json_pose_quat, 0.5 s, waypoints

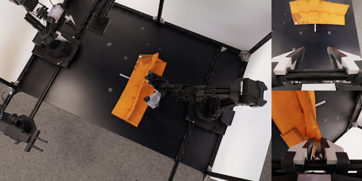R 4 -107 147, 27 64 -72, 4 74 67, 12. L -3 282 330, 0 -70 -71, -100 0 1, 55. Camera -354 -192 1281, 23 10 -97, 40 -91 0
{"right": {"position": [0.004, -0.107, 0.147], "rotation": [0.122, 0.068, 0.924, 0.355], "gripper": 0.012}, "left": {"position": [-0.003, 0.282, 0.330], "rotation": [0.270, 0.656, -0.653, 0.266], "gripper": 0.055}}

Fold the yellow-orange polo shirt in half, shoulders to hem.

{"right": {"position": [0.002, -0.138, 0.088], "rotation": [0.124, 0.059, 0.907, 0.397], "gripper": 0.000}, "left": {"position": [-0.003, 0.282, 0.329]}}
